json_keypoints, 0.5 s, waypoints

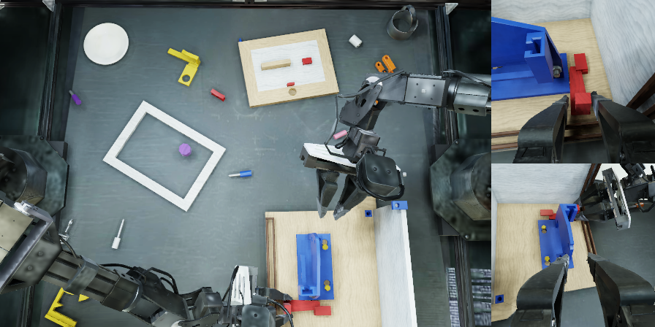R -62 -135 172, -80 23 -55, 12 97 23, 18. L -228 -74 42, -3 -87 -49, -100 3 0, 23. Camera -122 3 857, 20 0 -98, 1 -100 0
{"right": {"points": [34.5, -163.1, 237.4, -64.3, -153.6, 167.4, -59.7, -116.9, 176.1]}, "left": {"points": [-224.6, 30.6, 101.3, -249.4, -73.1, 42.2, -206.8, -74.5, 42.1]}}

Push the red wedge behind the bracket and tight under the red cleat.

{"right": {"points": [34.8, -162.1, 237.3, -64.2, -153.3, 167.1, -59.4, -115.7, 176.0]}, "left": {"points": [-227.4, 53.3, 111.0, -249.9, -50.2, 51.7, -213.1, -51.7, 51.8]}}
